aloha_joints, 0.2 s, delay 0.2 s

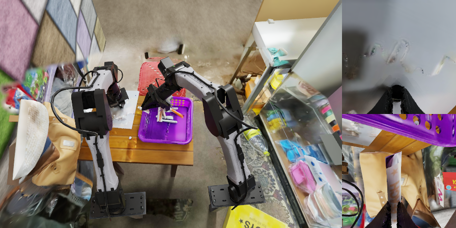R joints 26 128 107 -58 -59 102, 349 109 138, -30 81 -50, -94 -34 1, 8. L joints 2 134 106 -61 2 -18, 448 236 9, 1 -3 -100, 32 -95 4, 10. Camera -105 24 855, 50 -3 -87, -8 -100 -1
[0.026, 2.330, 1.845, -1.072, 0.031, -0.315, 0.11, 0.461, 2.239, 1.871, -1.019, -1.034, 1.787, 0.08]

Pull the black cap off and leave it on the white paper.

[0.019, 2.334, 1.835, -1.076, -0.001, -0.313, 0.06, 0.461, 2.239, 1.871, -1.019, -1.035, 1.787, 0.02]
